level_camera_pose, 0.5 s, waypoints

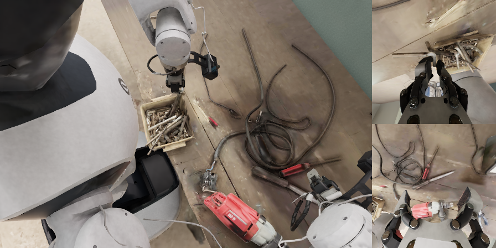R 334 555 30, 44 82 36, 65 -1 -76, 120. L -29 676 352, 0 100 -6, 5 -6 -100, 8. Camera 775, 0 94 33, 100 0 0
R583639258544582536565499424120 L493669338500600494505494400008

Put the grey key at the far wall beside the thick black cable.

L495671363501599487502487401000
